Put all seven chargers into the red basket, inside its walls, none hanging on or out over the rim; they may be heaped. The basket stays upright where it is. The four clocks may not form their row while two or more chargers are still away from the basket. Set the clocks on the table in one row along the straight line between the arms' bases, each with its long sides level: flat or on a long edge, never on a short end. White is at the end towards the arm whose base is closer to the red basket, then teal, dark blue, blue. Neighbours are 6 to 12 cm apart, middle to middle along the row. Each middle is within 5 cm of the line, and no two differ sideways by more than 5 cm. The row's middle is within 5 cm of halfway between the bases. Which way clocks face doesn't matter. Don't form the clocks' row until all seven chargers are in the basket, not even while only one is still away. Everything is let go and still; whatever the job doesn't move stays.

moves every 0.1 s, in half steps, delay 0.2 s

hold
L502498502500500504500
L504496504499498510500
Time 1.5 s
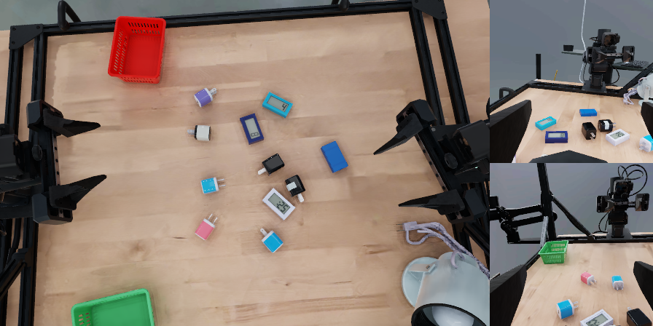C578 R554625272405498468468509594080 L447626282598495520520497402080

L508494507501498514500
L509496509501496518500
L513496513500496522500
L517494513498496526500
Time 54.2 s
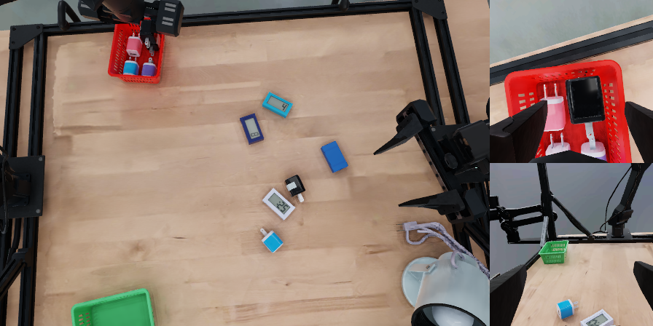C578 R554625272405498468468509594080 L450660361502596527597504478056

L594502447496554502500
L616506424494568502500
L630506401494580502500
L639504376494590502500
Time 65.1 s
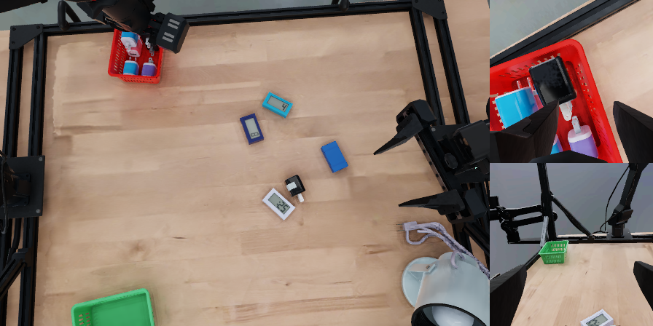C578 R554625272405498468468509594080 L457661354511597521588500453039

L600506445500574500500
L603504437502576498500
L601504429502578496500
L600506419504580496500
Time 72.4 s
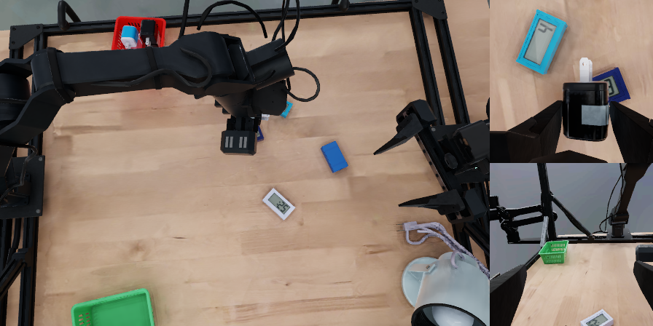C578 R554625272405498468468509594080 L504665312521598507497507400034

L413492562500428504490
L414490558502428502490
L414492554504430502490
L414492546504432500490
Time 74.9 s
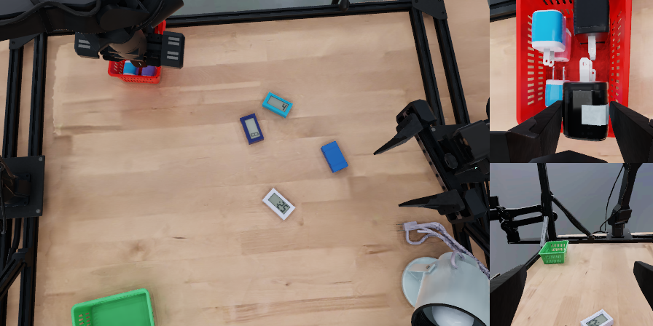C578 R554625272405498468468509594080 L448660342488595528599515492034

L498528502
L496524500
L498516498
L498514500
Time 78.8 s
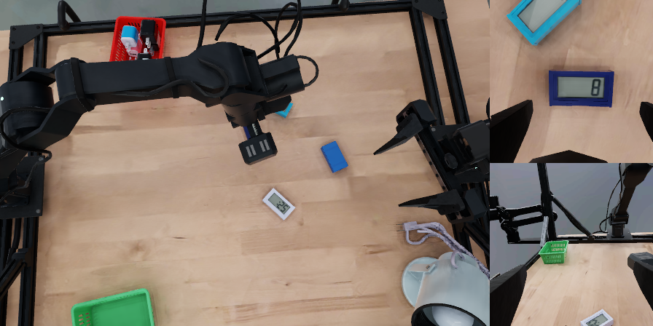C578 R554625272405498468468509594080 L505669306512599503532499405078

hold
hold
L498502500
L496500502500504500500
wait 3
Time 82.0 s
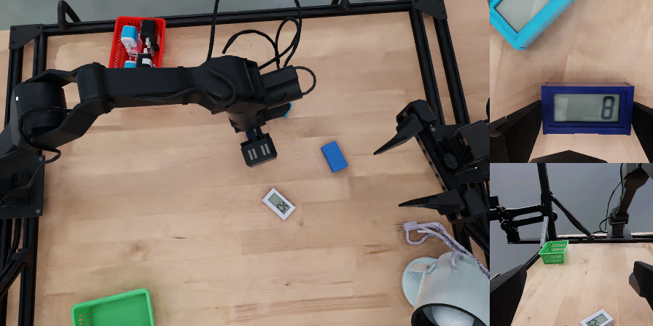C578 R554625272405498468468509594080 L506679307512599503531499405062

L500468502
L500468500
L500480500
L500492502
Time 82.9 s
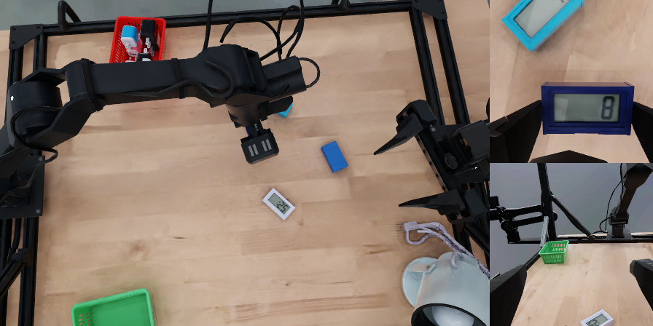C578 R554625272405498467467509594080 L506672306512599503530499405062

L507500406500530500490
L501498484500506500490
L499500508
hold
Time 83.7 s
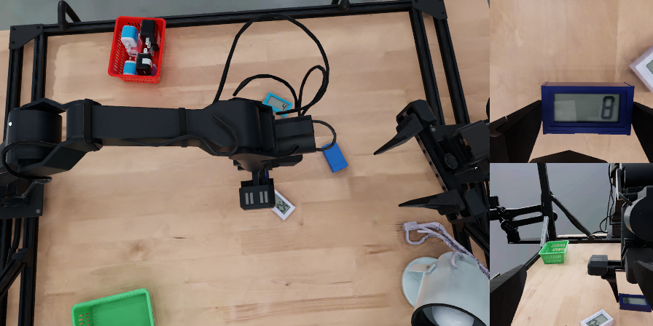C578 R554625272405498467467509594080 L509672285513599499505498400062

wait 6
L500510500
L500520500
L500522500
L500522500
L500516502
L500514500
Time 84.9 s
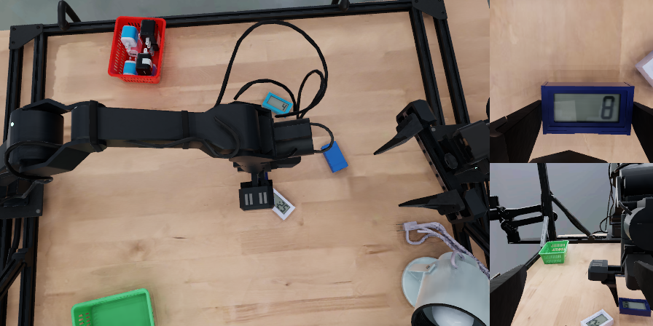C578 R554625272405498467467509594080 L509675284512599499505498400062

L500514500
L502510500
L502506500500500498514
L500502500500500500514
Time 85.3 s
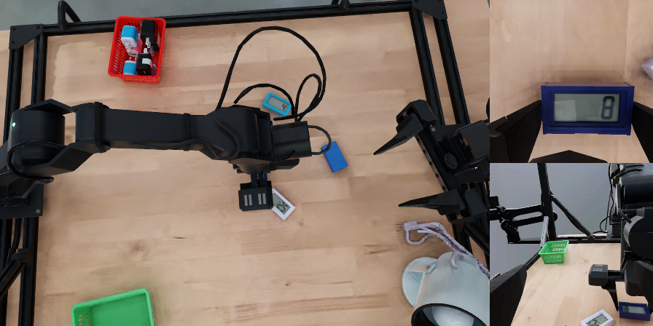C578 R554625272405498467467509594080 L509678284512599499505498400062

L500498500500500500512
hold
hold
hold
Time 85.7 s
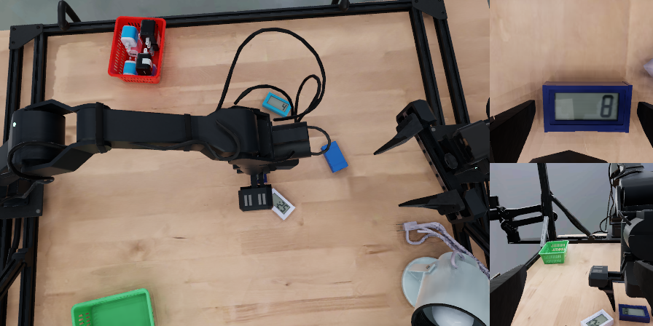C578 R554625272405498467467509594080 L509679284512599499505498400074

hold
L500488500
L502476500
L502476500
L500480500502508500485
L500478500504516500485
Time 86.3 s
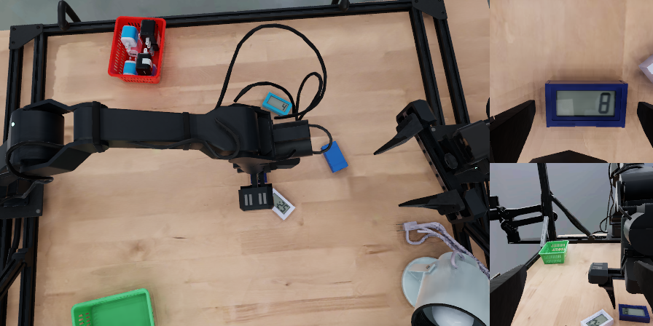C578 R554625272405498467467509594080 L509676284513599499505498400074

L502484502502512498490
L500494500
hold
hold
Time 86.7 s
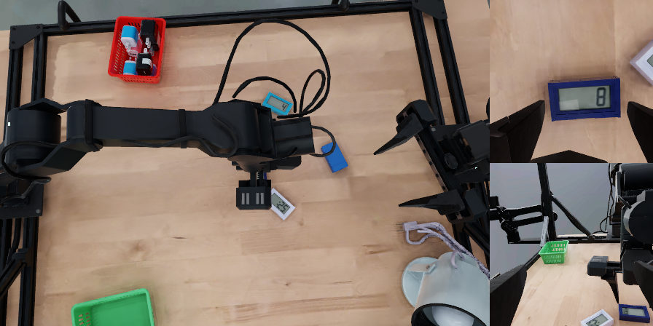C578 R554625272405498467467509594080 L509673284513599499498500400060

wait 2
L504500498500506500500
L507500488496518498500
L514498475493536491500
L519498465489550485500
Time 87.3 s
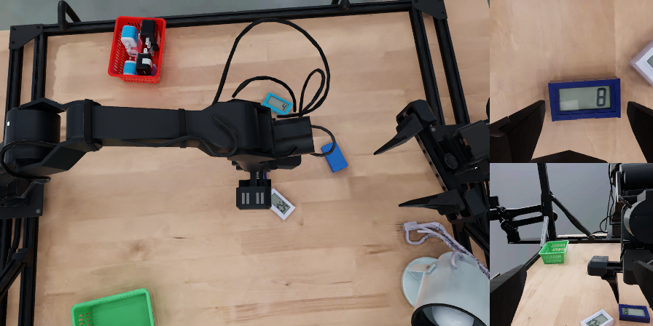C578 R554625272405498467467509594080 L509672284513599499496499400060

L521494457489558481500
L523492454490562479500
L521490455492560477500
L519488463492554475500
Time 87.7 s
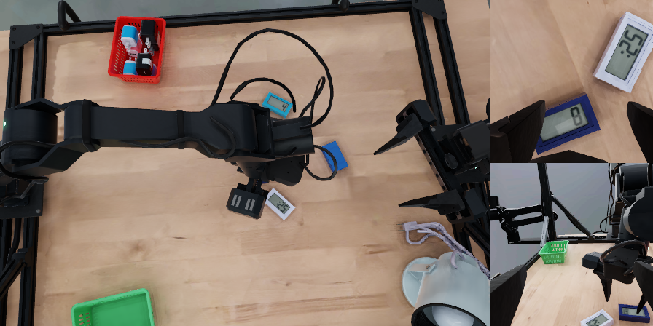C578 R554625272405498467467509594080 L513672277521597485462494408060

L512490469493544479500
L507492480497528488500
L503496490500510496500
hold
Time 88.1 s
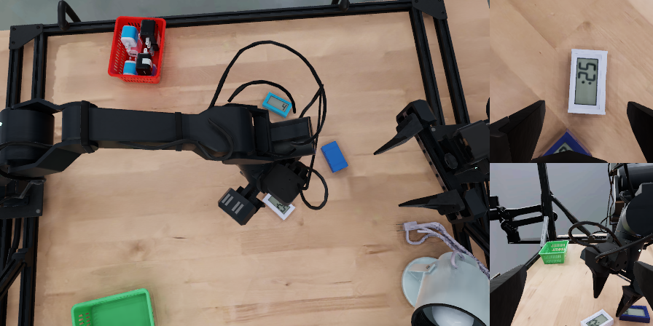C578 R554625272405498467467509594080 L515669270527592471432497426060

hold
hold
hold
hold
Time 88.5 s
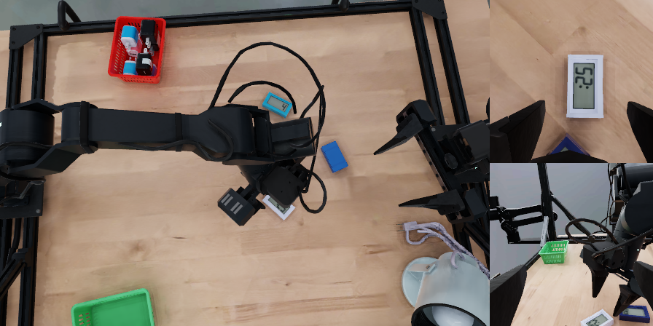C578 R554625272405498467467509594080 L516669269528592471431498428060

hold
L504510494
L507522492
L507530490
L507530490
L504518494
L504516496
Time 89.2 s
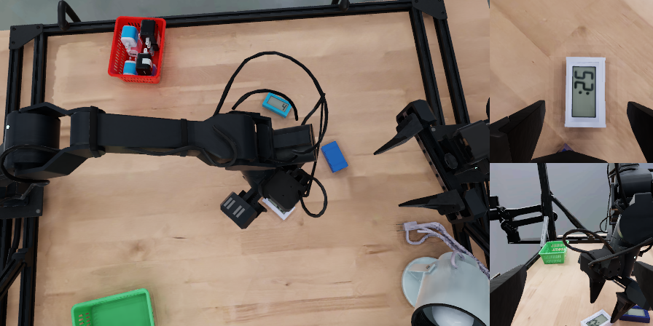C578 R554625272405498467467509594080 L517673268528592471431498428060

L506518494
L506516494
L504512496
L504512494
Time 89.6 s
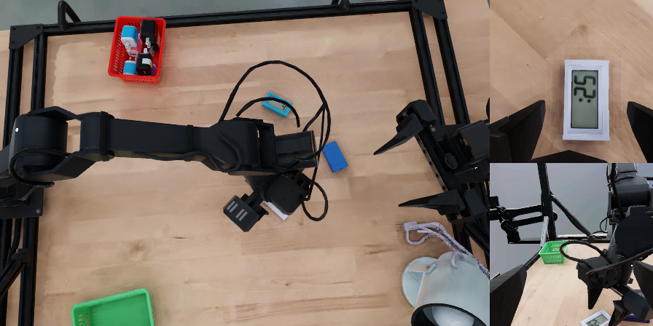C578 R554625272405498467467509594080 L518677266528592471431498428060

L502512496
L500508496
L502502498500502500460
L500502500500502500460
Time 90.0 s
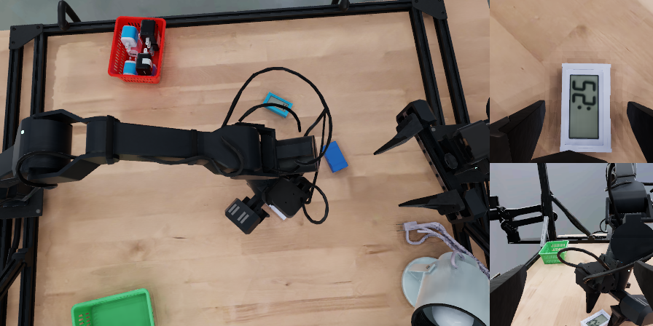C578 R554625272405498467467509594080 L518679266528592471431498428060

L500500500500500500460
L500502498500500500466
L500500500500500500466
L498500500500500500466
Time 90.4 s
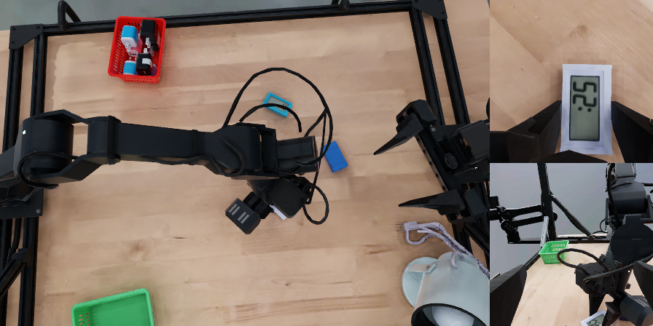C578 R554625272405498467467509594080 L519679266527592471430498428034

L500488500
L500476498
L502480500
L500480500
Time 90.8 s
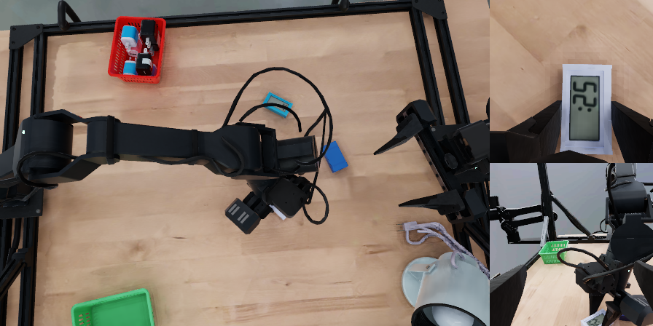C578 R554625272405498467467509594080 L518678266527592471431498428034

L500476500
L500468500
L502480502
L500494502
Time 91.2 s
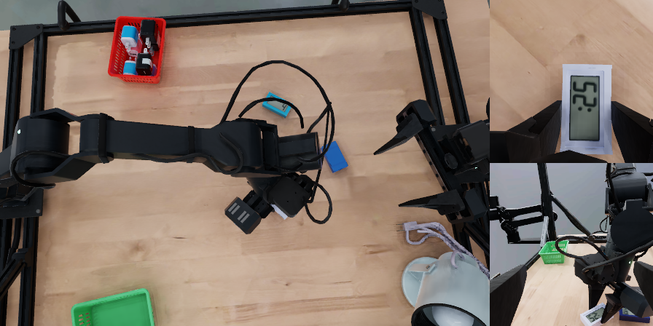C578 R554625272405498467467509594080 L519673266527592471431498428034

hold
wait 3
L498500502
L492498505500494500490
L483492509500488500490
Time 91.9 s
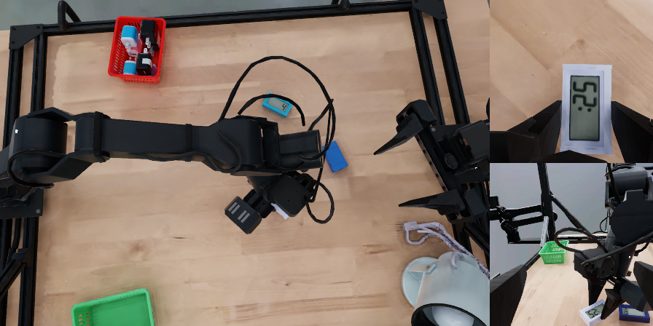C578 R554625272405498467467509594080 L519671266527592471430498428034

L473488514502482502490
L461486517502478502490
L452484523502474502490
L444488524502470502490
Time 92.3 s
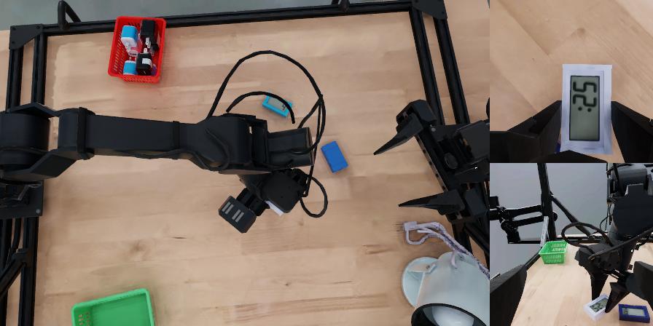C578 R554625272405498467467509594080 L515670268529592474437498422034

L436490523502466502490
L428492525500464500490
L420496524500462500490
L416502524500462500490
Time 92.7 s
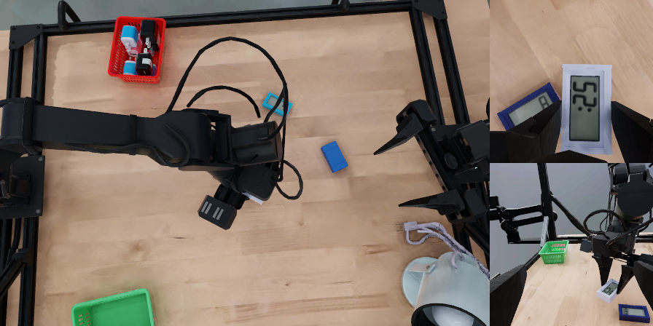C578 R554625272405498467467509594080 L503667272533593482455498411034

L414508524500462500490
L416510522500466498490
L420514520500468498490
L427514517500470496490
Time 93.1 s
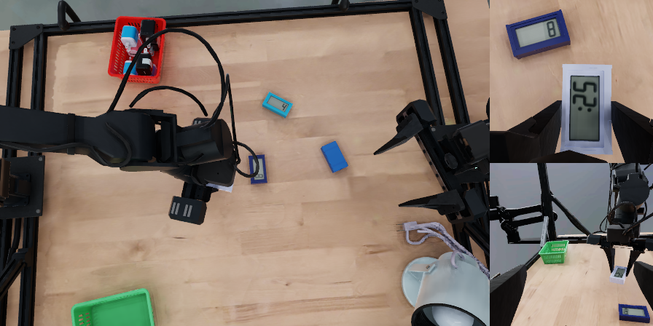C578 R554625272405498467467509594080 L487667277536593491480499402034

L435516513500474496490
L445514512500478498490
L459510509500484498490
L476506504500490498490
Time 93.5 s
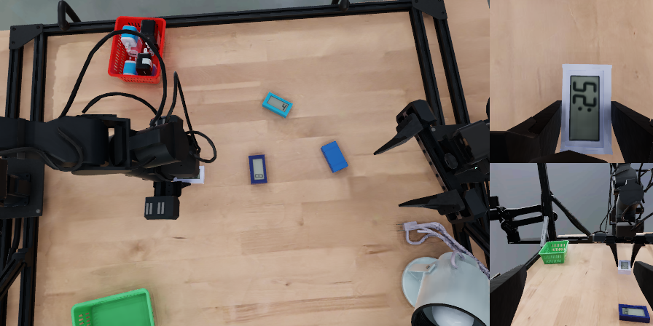C578 R554625272405498467467509594080 L473670280539592499499499400035

L490502501
hold
hold
hold
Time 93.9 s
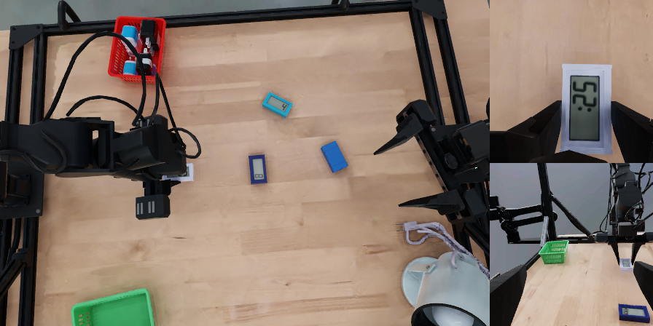C578 R554625272405498467467509594080 L468671281540592501505499400035

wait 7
L500512500
L500524500
L500530500
L500524502
L500520500
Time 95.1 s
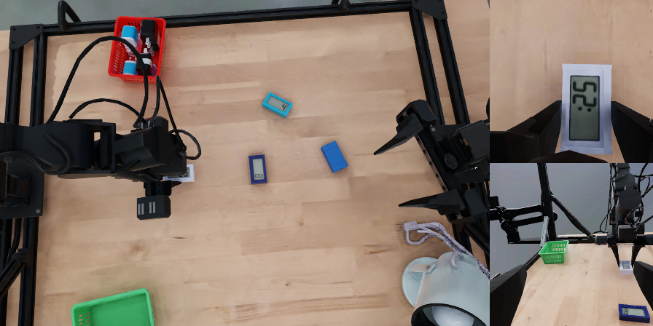C578 R554625272405498467467509594080 L468674281540591502505499400035

L500518500
L500512500500500500514
L498506500500500502514
L500500500500500500512
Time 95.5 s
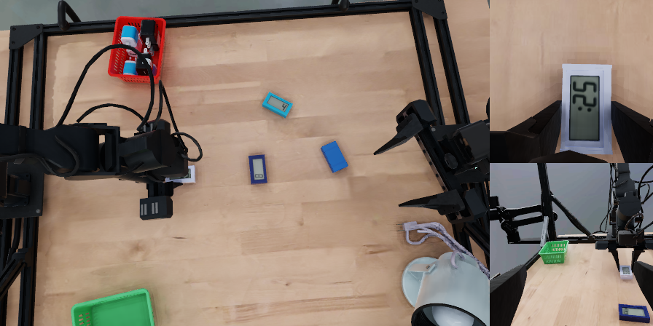C578 R554625272405498467467509594080 L468677281540591502505499400035

hold
hold
hold
hold
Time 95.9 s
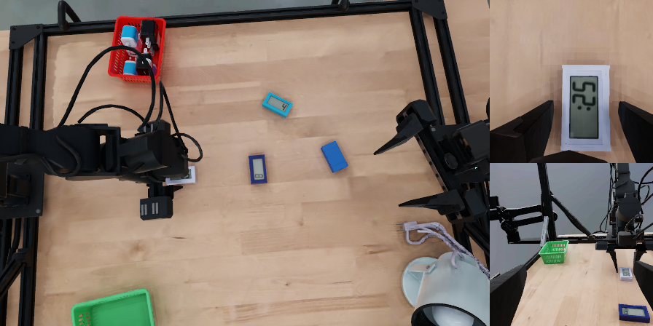C578 R554625272405498467467509594080 L468678281540592502505499400047

L500488500
L500476500
L502476500
L500478500500500500532
L500474500500500500532
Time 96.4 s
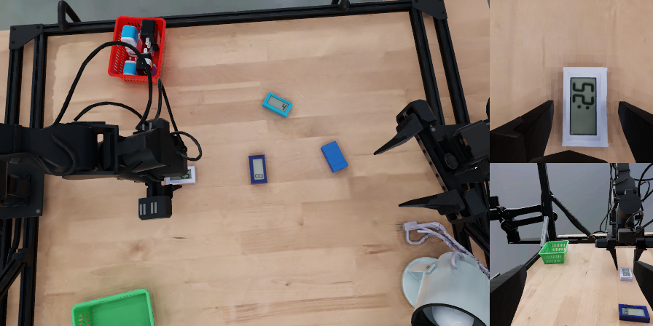C578 R554625272405498467467509594080 L468675281540592502505499400047

L500470500500500500520
L502468500
L502478500
L500492500
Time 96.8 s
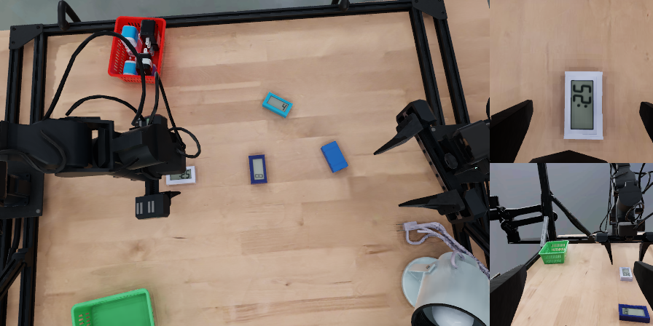C578 R554625272405498467467509594080 L468670281540592502505499400078

hold
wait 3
L494492500
L474476496500500502500
L450456494500500504500
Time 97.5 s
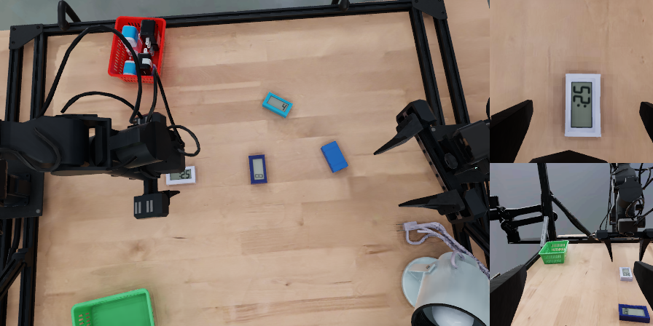C578 R554625272405498467467509594080 L468668281540592502505499400078

L428444491500500506500
L410440491500500506500
L402446491499500508500
L406456491500500506500
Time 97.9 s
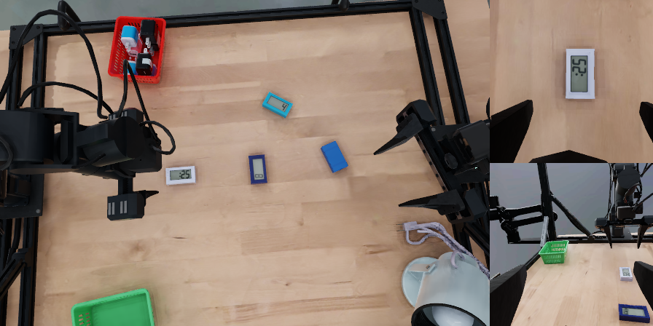C578 R554625272405498467467509594080 L458659280538593501505499400078

L422468492500500504500
L450484494
L480494499
L496500500
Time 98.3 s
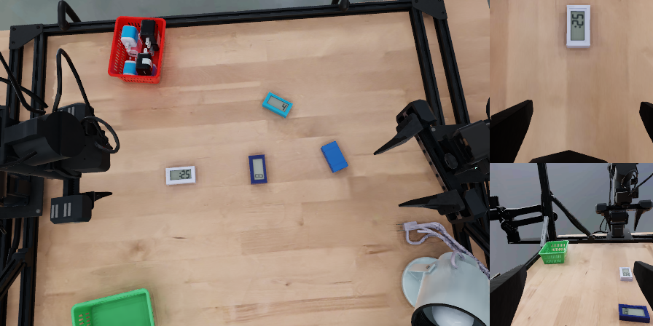C578 R554625272405498467467509594080 L441650279535594501505500400078

hold
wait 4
R500502502500500498500
R496506502497502492500
R492512505495504482500
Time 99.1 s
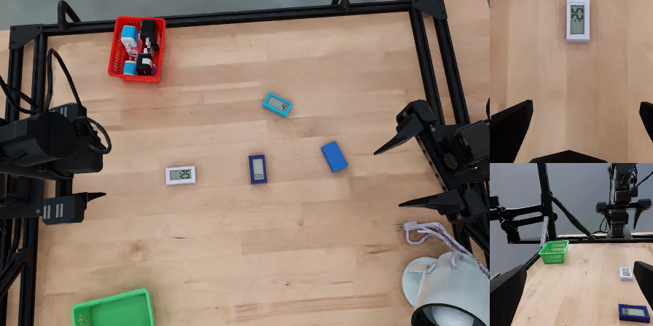C578 R554625272405498468467509594080 L439650278534594501505500400078

R489518507492506473500
R487524511488508467500
R487532511487510459500
R485536517485514453500
